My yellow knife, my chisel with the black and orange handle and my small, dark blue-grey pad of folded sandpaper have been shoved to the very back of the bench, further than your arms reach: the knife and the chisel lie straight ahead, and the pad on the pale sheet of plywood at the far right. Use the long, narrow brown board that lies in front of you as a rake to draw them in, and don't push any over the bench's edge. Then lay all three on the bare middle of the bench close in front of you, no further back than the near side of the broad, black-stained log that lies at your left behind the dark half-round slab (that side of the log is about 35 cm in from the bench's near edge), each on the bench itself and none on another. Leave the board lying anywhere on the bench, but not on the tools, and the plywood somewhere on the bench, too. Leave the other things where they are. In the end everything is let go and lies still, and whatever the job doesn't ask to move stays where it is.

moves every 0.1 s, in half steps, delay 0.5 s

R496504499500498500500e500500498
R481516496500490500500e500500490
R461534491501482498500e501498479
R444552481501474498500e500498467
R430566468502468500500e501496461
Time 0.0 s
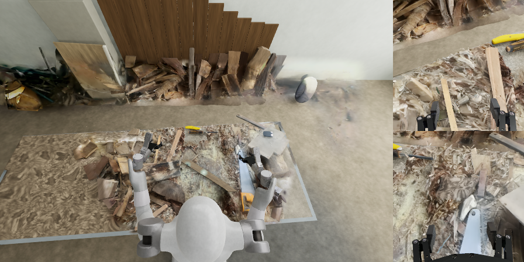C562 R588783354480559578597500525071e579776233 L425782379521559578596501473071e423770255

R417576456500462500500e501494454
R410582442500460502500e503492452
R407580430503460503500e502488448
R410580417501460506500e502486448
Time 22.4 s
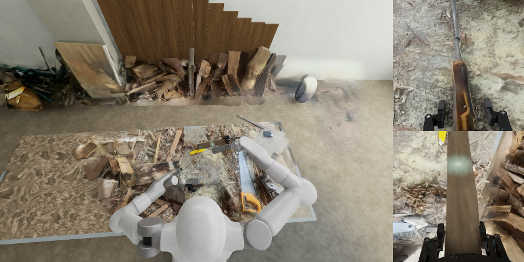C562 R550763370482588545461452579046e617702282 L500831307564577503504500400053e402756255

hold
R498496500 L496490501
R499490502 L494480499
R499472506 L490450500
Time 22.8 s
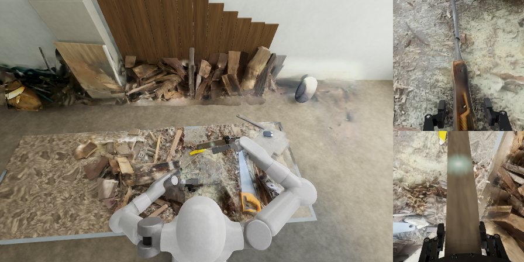C562 R550763370482588544461452579046e617702282 L500831307564577503504500400053e402756255

R499452513 L484428502
R521442509502512508490 L481426523
R544436504503522512490 L482432537
R591456484500540518490 L490452568
R616472468500550525490 L495472590
R636488459498558527490 L497486608
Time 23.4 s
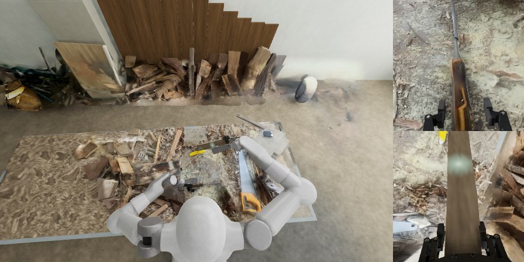C562 R550762369482589542460455580046e617701282 L497825307564577502505499400053e400754255

R638494456498562527490 L499492614
R635500461498562527490 L501498613504494499514
R632504466496562528490 L502500611502490500514e552510553
R628508475496562526490 L501504605502484500509
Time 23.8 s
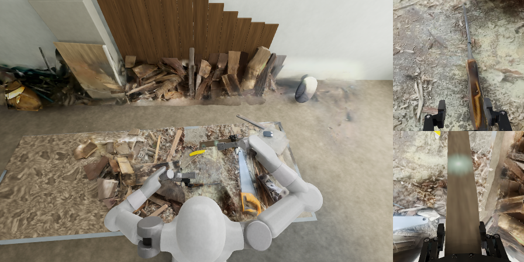C562 R561755366482589543481454587046e622701274 L494815316564577502504499400053e399750259

R626510484496562526490 L501504605501476498500
R622510493496562526490 L498510601501474498500
R619508498496562526490 L500510601502472500500
R611502506496560526490 L501508590500474500500
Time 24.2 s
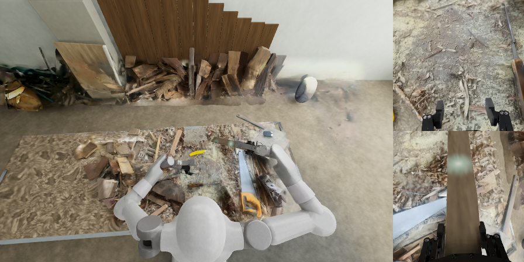C562 R583756357482587546522458588046e631704255 L493814335564577504506500400058e406751270

R606500511495560524490 L499506582500478500500
R600496521495560524490 L498504560502484500500
R596492530495558524490 L501500539502490500500
R589490538495554524490 L500498518
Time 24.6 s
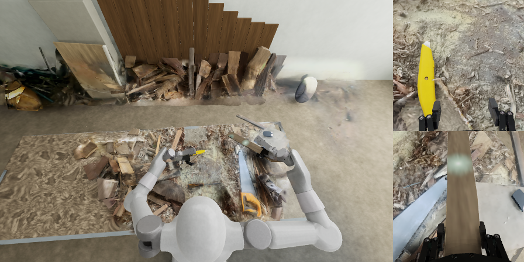C562 R609760352485586548569475568046e634705242 L493818359562577515523500403067e417753279

R587488543495552522490 L500494508
R576498541496542517490 L499496504
R567506537499534515490 L499496504
R560518529498528511490e488516544 L499496504
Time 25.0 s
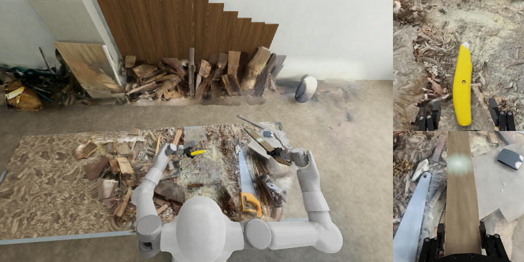C562 R629762354489586549595494532046e634705243 L493820373559577523537500407067e425752285

R558524525498522509490e488518544 L499496504
R544530520498518509490 L500498502
R542524521499516506490 L500498502
R531510517501512504490
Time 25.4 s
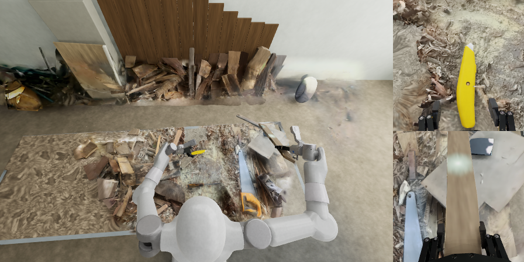C562 R645763362491587549599511499046e632706252 L493820374559577524538500407067e426752286

R521504511500508502490
R510498506
R505494503
R505492503
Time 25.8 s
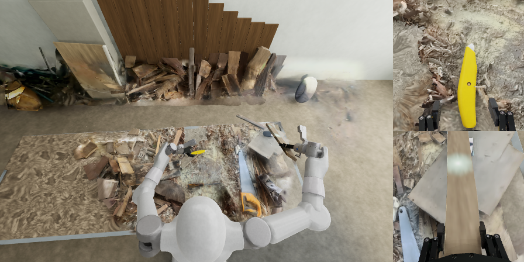C562 R655769366493587548597517484046e630708260 L493819374559577524538500408067e426752286

R505492503
R505492503
R503492503
R502494501
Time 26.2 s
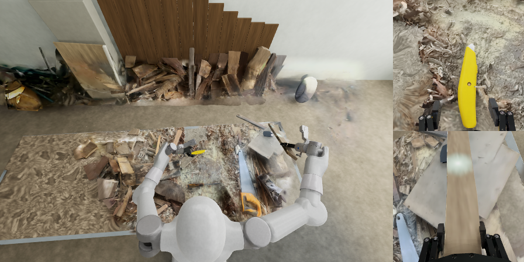C562 R658771367493587548596519479046e628709264 L493819374559577524538500408067e426752286

R502496501
hold
hold
hold
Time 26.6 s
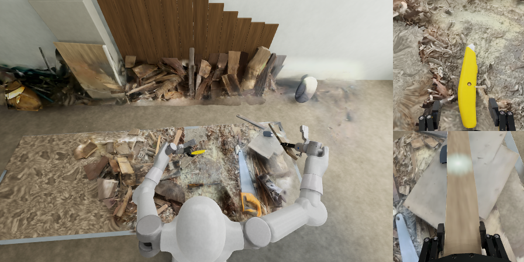C562 R658770368494587548596519479046e628709264 L493819374559577524538500408067e426752286

hold
R502506500 L504506501
R502514500502498500490 L509514502
R503530497501496498490 L519530504500502500500
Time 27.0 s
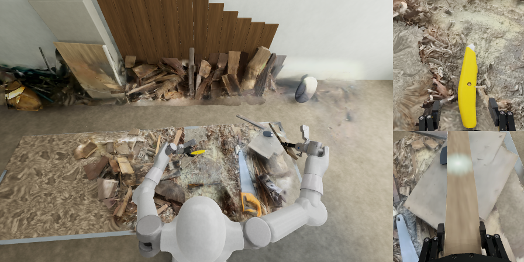C562 R659770368494587549596519479046e628709264 L493819374559577524538500408067e427752286

R506542490500494498490 L526542504
R505548488 L530546503
R504548493500498498490 L530546503
R499544494 L521534501498502500460
R496540491 L513522501498502500460
R491522488497500503490 L504512501500500500460
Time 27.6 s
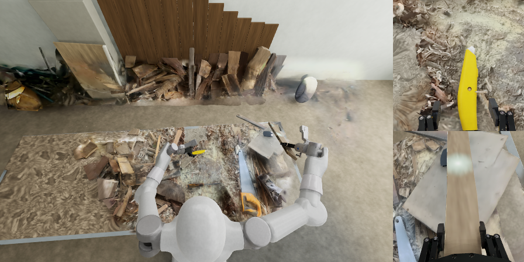C562 R659773369493586550597519482046e628710264 L496823375560576524537500407067e430753287

R488506482495502503490 L502506500500500502465
R485496473493502504490 L498506499499500502467
R481492465493500504490 L498506499499500502467
R480494453 L497506497498500500467
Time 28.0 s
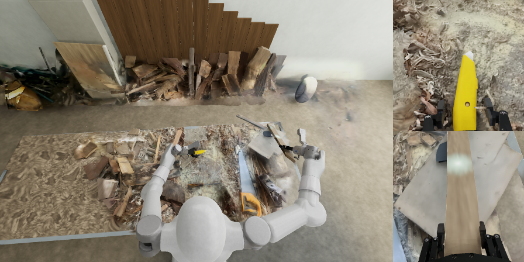C562 R659780368493586551597518483046e629711263 L501830376560576523536500407045e438753290

R479496446 L497506497
R483496440 L495494497
R485496440 L495480495
R487494439 L495452495
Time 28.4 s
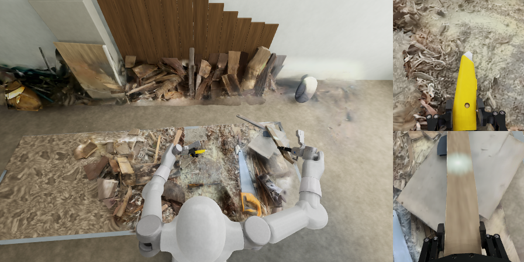C562 R656781365491587549596520482046e630711260 L502831376560576523536500407033e439752290

R487492439496502501490 L498428499
R486488444495506503490 L498436500
R483486448493506506490 L500454500
R474490453496512507490 L502474501
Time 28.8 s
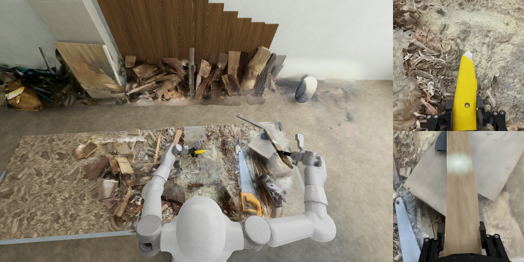C562 R651778355490587548596521482046e633709249 L501830376560577523536499407033e438752290

R466492455498518507490 L505486503
R466498453499518506490 L504492501
R464502453502518508490 L504492501
R462506454504518507490 L506492501
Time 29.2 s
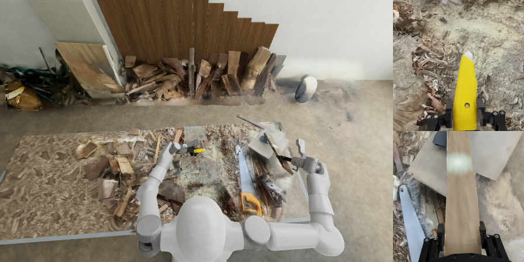C562 R648776345489588547595522480046e634705238 L499820375559577523536499407033e432752289

R460508454504518507490 L506492501
R458510455504518507490 L504494501
R459512457504516507490 L502496501
R455514457506516507490
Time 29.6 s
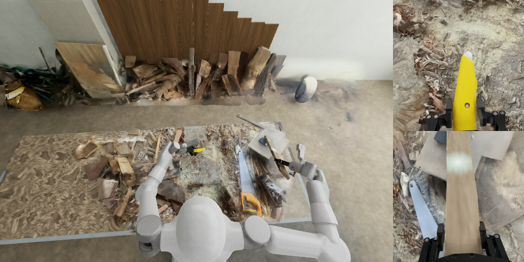C562 R640773337490587549590528468046e633702228 L499819375560577523536500407033e431751288

R453516460506514507490
R452516462505512503490
R453516466502510501490
R463514474500506502490
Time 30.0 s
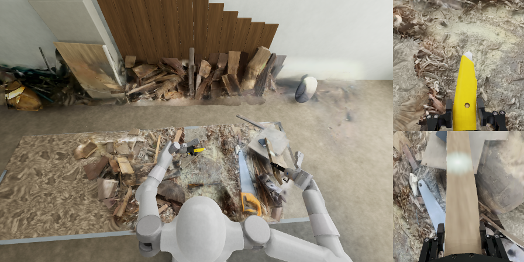C562 R632773330492583555583535458046e631698217 L499818375560577523536499407033e430751288

R474514479500504502490
R486512485
R493508489
R498506492
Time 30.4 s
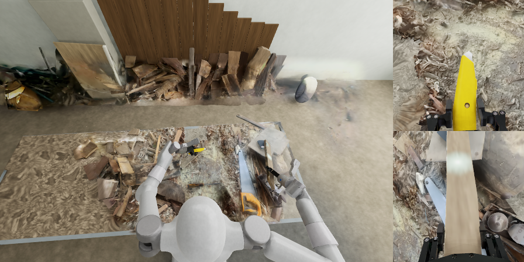C562 R622775324496580560578540452046e628695209 L499818375560577523536499407033e430751288

R499506494
R499506494
R497506495
R497506495
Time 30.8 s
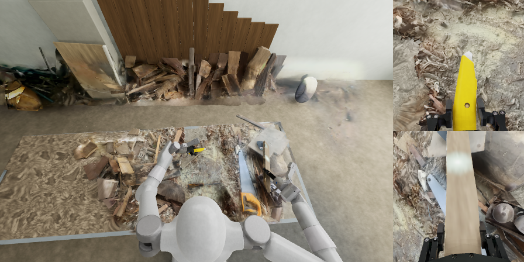C562 R619776322497579562576542450046e627694206 L499818375560577523536499407033e431751288

R499506494
R499504496
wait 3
R502496500 L501500485
R504490501 L501500471
R507470504502498500490 L496506433
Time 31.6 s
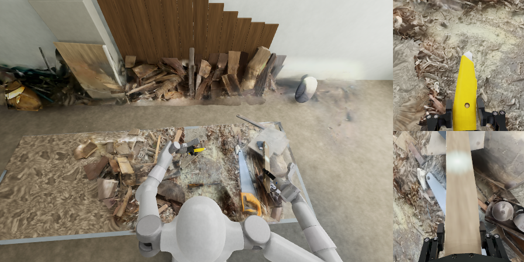C562 R618777321496579561576542450046e627694206 L499818375560577523536500407033e430752288

R511454510503498497490 L497506404
R497460521509492487490 L497510377500506500490
R477472530513482478490 L498508365500510500490
R442504541517470469490 L497510359498512500490
R422530552524462461490 L500510356498516500490
R400552547522458462490 L498512356499518502490
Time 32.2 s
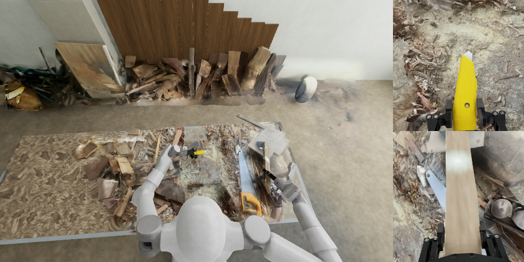C562 R618774320496580559576541450046e626694206 L500817366560576523536500407033e424755282

R395560544520458462490 L498514356499520502490
R394566528518460471490 L498514356498520500490e461492425
R394570511518462479490 L498512356498520500490e464488427
R400576487514468488490 L500518374498516500490
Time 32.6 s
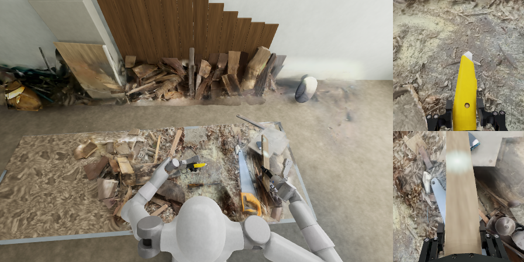C562 R613772327502574567590527467046e628695209 L500817340562576519529500404033e411758265

R402580470510470498490 L499526393498514500490
R404582460509472502490 L498538422498508500490
R405582455509474504490 L497546447
R407582457507474504490 L497544470
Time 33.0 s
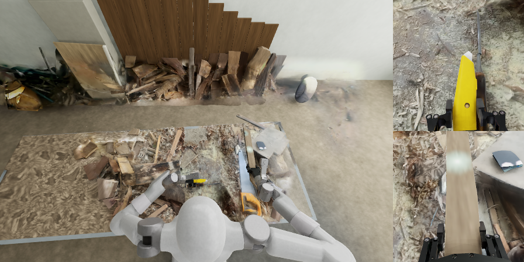C562 R594784334500562578600504497046e633700225 L500819311564576510515500401033e402757251

R414582459507476504490 L494544483
R436576472507482502490 L495532495
R452574481503488503490e478570528 L495522497
R473562492503494503490e481558515 L496514499500500502521
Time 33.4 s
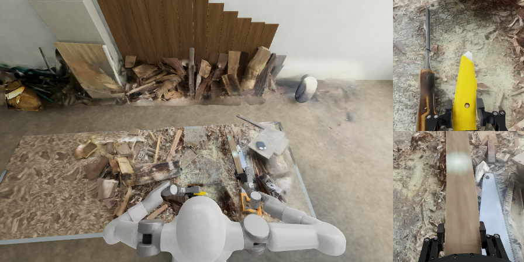C562 R576800328485555582598499518046e634709240 L501824293565576505507501400033e398755242

R486558495 L495510497500502502521
R492544500 L495508497499500502518
R493528504 L494508499
R495516503 L494508499
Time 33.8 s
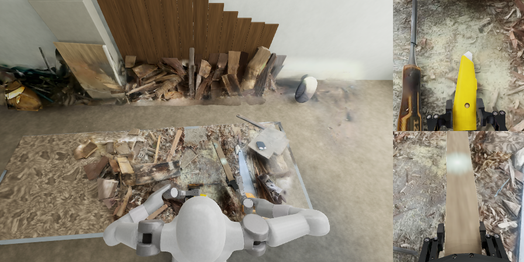C562 R562816321473551582595499532046e631722251 L501830290565576504507500400033e399756241

R495508503 L494508499
R495502503500500500518 L496506499
R495500503500500502518 L498504499
R495498503502500501516
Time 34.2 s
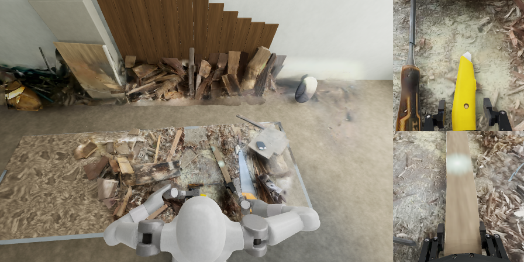C562 R560827320471551581594500534046e627731254 L501830290565576504506500400053e399756241

R495498505
R495498503
R497496503
R499496502
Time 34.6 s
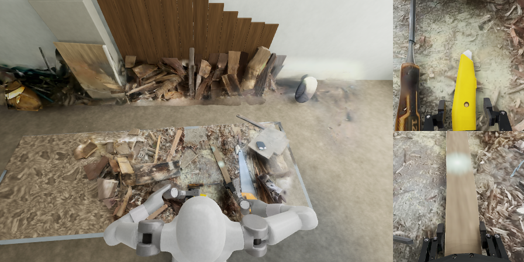C562 R560829320471551581594500533053e626732254 L501831290564576504506500400053e399756241

R499498502
hold
hold
hold
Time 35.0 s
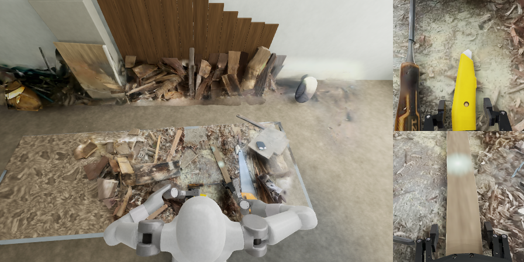C562 R560829320471550582594500533063e626732255 L501831290564576504507500400053e399756241

hold
R500488500500500500508 L496490499
R500476500500500500508 L494480499
R512454507500500500505 L487450499
R520438516 L484424500
R548434538 L471408501
R570436553 L465400498
R595442570 L460398497
R606450579 L458398498
R615454585 L460406497
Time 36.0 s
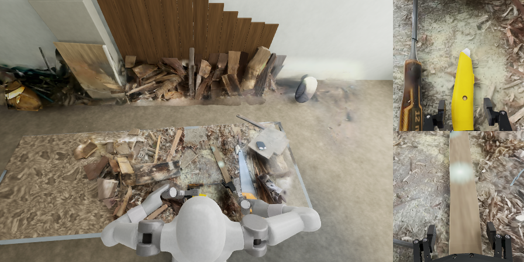C562 R560823321470550581594501534070e628728252 L498825289564577504507499400053e396752240

R615454585 L463416499
R615460585499504496500 L475440498
R613464586497506495500 L485460497
R613476586490514492500 L497478497
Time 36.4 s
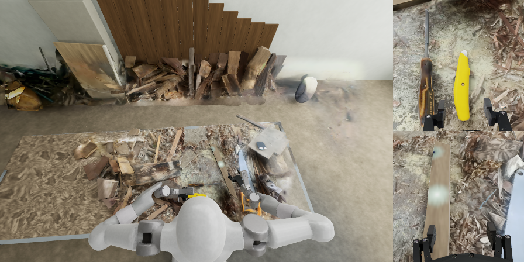C562 R573812331469550581594502535070e633716246 L490806289564577504507499400053e387740238

R613486586482518492500 L503490497
R604492588477520491500 L507492496
R607496591477522489500 L507492496
R590498583478520493500e481540558 L505494497
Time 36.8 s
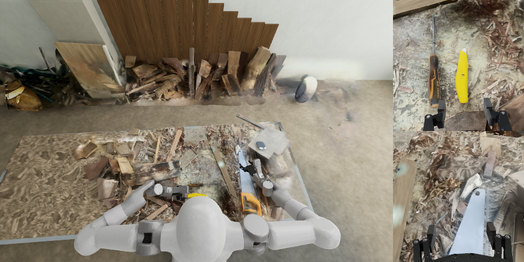C562 R595804348471552580594501534070e633711244 L483792289564577504508499400053e381725237

R580498575480520495500e478542561 L505494497
R554512543485514497500 L505494497
R530506530491508498500 L503496497
R514498517
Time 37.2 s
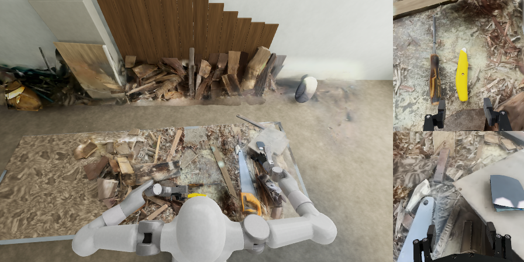C562 R619804364485566574598499521070e632713249 L482791289564577504507499400053e381723237

R502498508
hold
hold
hold
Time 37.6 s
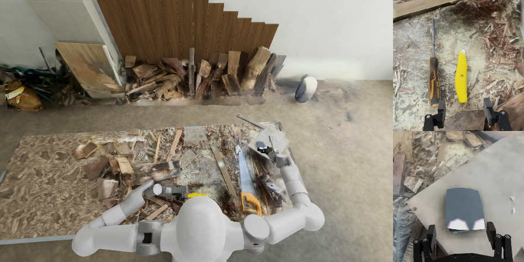C562 R634804376496575566600497509070e629719260 L483790288564577504507500400053e381723237

R501506504
R500512508
R498528517
R495540524
R494548526
R494548528
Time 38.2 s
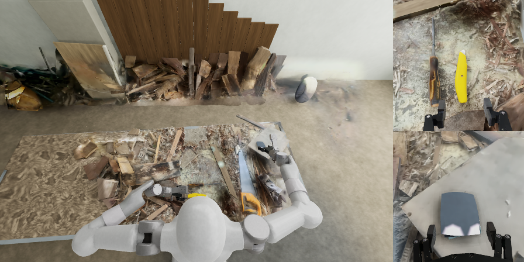C562 R635804378497576565600497508070e627720262 L483790288564577504507500400053e381723237

R495538520
R495526514
R499512504498498499460
R497510497498498499460
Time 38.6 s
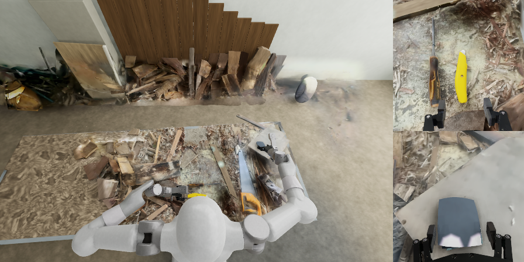C562 R635809382497575566600497508070e625723267 L483790288564577504507500400053e381723237

R492510494498500500460
R495510495498500500460
R494510493498498500460
R494510493
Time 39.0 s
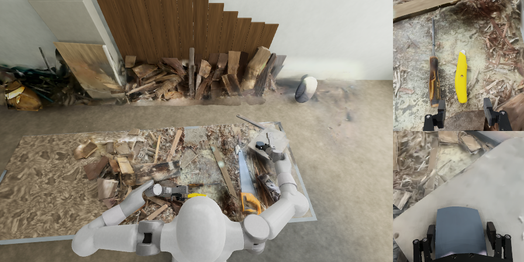C562 R635814387497575566600497508065e620728273 L483790288564577504507500400053e381723237

R496500491
R496490491
R501466487
R505446488
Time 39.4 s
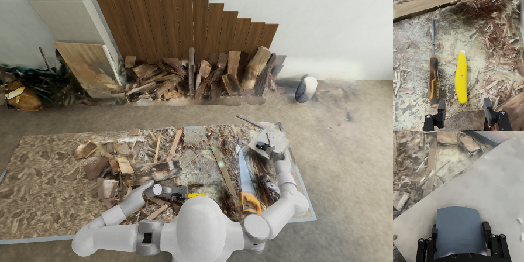C562 R635814387498575566600496508059e620728273 L483790288564577504507500400053e381723237

R508450492
R507462496
R503480497
R504492499
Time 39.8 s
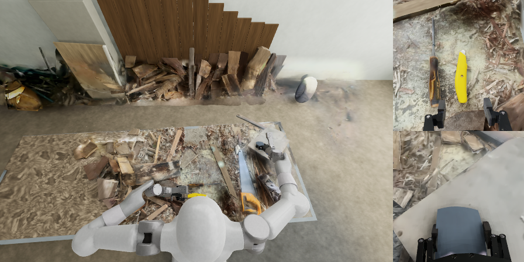C562 R633813386497576565600497509059e621726272 L483790288564577504507500400053e381723237

R504498499
R504500499
hold
hold
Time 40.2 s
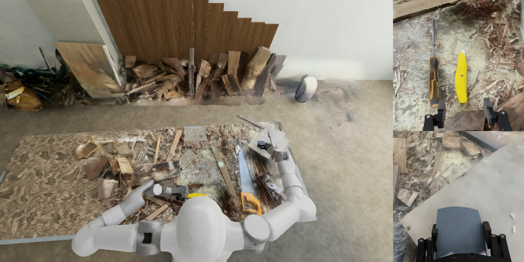C562 R634805384497576565600496509059e624722268 L483790288564577504507500400053e381723237

hold
R491500488
R482500478
R458500455
R437500437
R420504416
R411504406
R408508401
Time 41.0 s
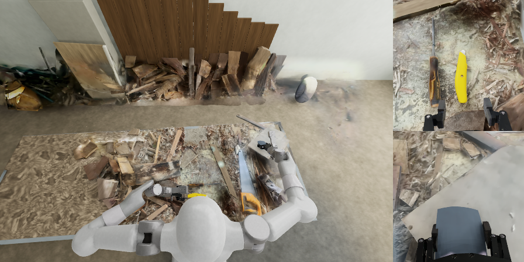C562 R633804383497576565600496509059e626721266 L483790288564577504507500400053e381723237

R406514401500496502490
R406522399503492503490
R405526397502492501490
R405528397502492501490
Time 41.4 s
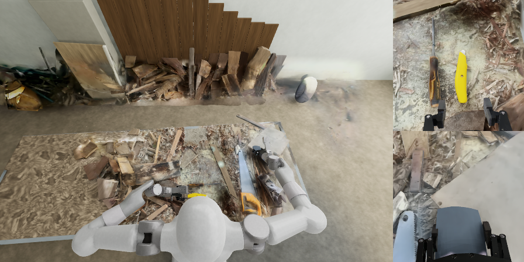C562 R619804370498575566600496508059e630718256 L483790288564577504507500400053e381723237

R403528398503492503490
R405530397501492504490
R403528398501492504490
R401528398503492503490
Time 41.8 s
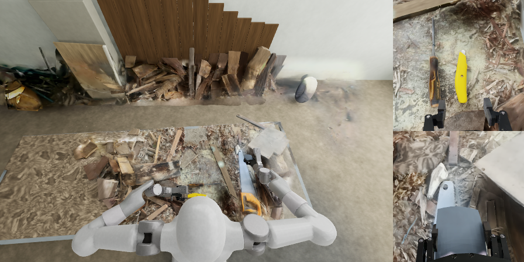C562 R600806351495573568599497511059e633713246 L483790288564577504507500400053e381723237

R395528398503492505490
R394530396501492506490e490558502
R394530396501490506490e485570499
R397534389499492506490
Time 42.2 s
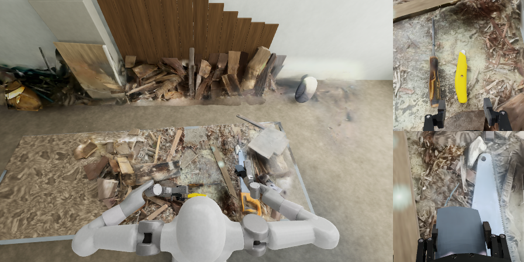C562 R581810332491570570599497516059e633713243 L483790288564577504507500400053e381723237

R397532391499492506490
R408534407497494505490
R423542420495496503490
R446546445495496503490
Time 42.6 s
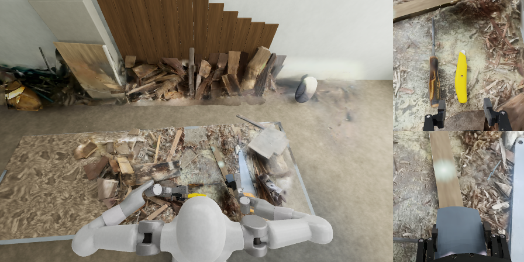C562 R561814314486566574598497521059e631722245 L483790288564577504507500400053e381723237

R464550463492498502490e475546483
R481540482e483532481
R488536486
R494524493
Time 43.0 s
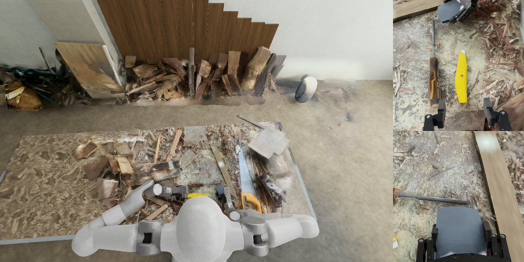C562 R544820296482565574597498526059e626737245 L483790288564577504507500400053e381723237

R496512499
R496504499498500500514
R498502499498498500512
R497502497500498500510
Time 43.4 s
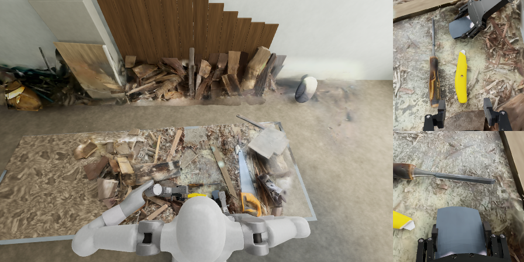C562 R538828290480567572596500527059e622745243 L483790288564577504507500400053e381723237

hold
hold
hold
hold
